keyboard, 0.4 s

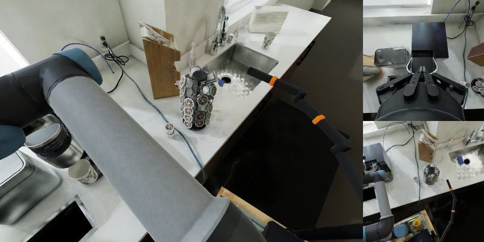R -435 374 270, -31 90 30, 70 0 71, 1. Camera 817, 0 82 58, 100 0 0

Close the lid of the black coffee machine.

> d6 f6 s6 x1
